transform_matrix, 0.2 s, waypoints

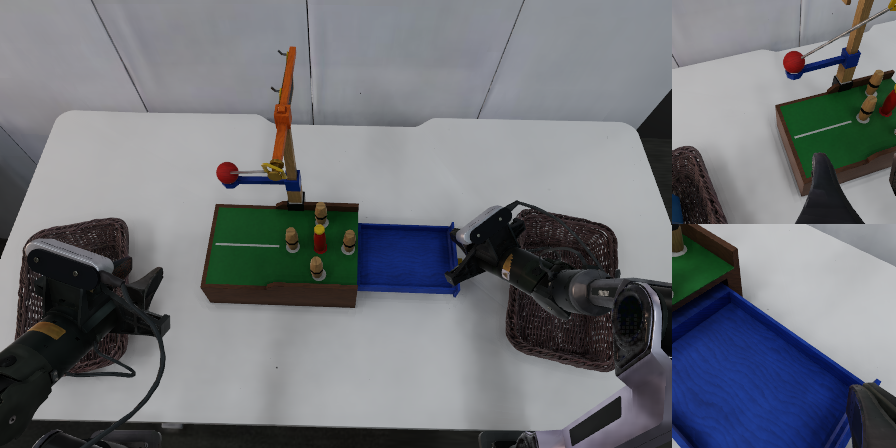R 370 -243 124, 68 44 -58, 59 -80 9, 0. L 220 232 320, 80 -27 -53, -32 -95 0, 37. Camera -20 -15 884, 48 -1 -88, -1 -100 1
right matrix: 0.427 0.594 0.682 0.370 0.407 -0.800 0.441 -0.243 0.808 0.089 -0.583 0.124; gripper: 0.000
left matrix: 0.501 -0.321 0.804 0.220 -0.172 -0.947 -0.271 0.232 0.848 -0.003 -0.530 0.320; gripper: 0.037

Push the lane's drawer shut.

right matrix: 0.490 0.620 0.613 0.341 0.444 -0.783 0.436 -0.290 0.750 0.058 -0.659 0.098
left gripper: 0.038
